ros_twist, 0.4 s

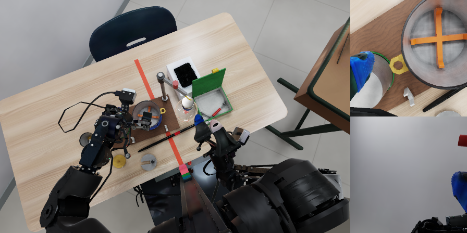R 187 -106 312, 91 5 40, 40 10 -91, 92. L 335 81 134, 32 -27 -91, -59 -81 3, 91. Camera 144 1 770, 18 -8 -98, -41 -91 0

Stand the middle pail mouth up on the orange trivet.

right_twist: {linear: {x: 0.000, y: 0.000, z: 0.000}, angular: {x: 0.00, y: 0.00, z: 0.00}}
right_gripper: {position: 0.093}
left_twist: {linear: {x: -0.030, y: 0.129, z: -0.016}, angular: {x: -0.28, y: -0.35, z: -0.17}}
left_gripper: {position: 0.093}
